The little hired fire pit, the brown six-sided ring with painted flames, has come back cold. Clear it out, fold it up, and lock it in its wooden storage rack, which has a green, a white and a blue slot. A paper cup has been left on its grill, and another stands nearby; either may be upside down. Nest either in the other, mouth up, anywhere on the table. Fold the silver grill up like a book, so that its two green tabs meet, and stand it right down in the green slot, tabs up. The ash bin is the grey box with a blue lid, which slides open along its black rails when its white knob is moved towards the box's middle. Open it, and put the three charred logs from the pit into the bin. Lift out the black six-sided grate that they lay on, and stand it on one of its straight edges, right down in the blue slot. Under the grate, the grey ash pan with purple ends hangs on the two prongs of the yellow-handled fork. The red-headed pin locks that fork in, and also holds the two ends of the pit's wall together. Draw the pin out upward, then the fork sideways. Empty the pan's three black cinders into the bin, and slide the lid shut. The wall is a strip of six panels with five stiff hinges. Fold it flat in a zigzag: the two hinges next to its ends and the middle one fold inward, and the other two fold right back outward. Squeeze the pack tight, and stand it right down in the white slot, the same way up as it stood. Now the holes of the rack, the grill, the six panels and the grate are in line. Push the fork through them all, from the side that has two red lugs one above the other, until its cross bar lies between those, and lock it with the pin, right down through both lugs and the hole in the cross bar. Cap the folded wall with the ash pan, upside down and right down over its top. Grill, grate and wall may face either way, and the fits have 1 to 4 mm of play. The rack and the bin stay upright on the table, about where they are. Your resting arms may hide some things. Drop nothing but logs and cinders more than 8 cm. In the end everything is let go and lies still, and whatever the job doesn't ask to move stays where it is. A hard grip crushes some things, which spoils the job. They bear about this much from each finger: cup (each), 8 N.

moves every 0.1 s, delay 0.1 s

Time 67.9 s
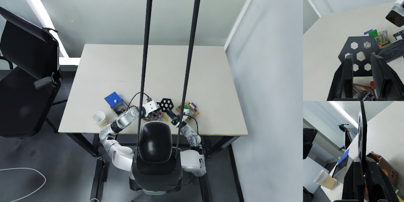C559 R526724369434494575549572549003e564731291 L520707367582532547536534413020e449712326

L499502500
L499503500
L498503501
L499502501
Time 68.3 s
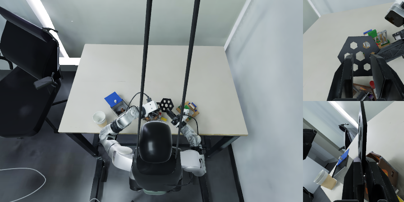C559 R526724369434494575549572549003e564731291 L520707366582532547536534413020e449712325

hold
hold
hold
hold
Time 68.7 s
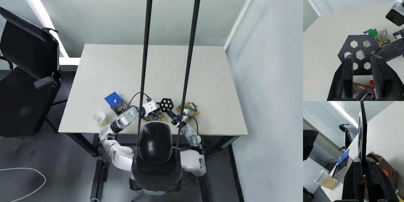C559 R526724369434493575549572549003e564731291 L519707366582532547536533413020e449712325

R512491506502500493497 L491511510493497503500
R524482511505501486497 L482522520487494505500
R541480516507500476497 L469535532479489508500
R553482519508500471497 L461542538474486509500
R563492522507500468497 L460541536475485509500
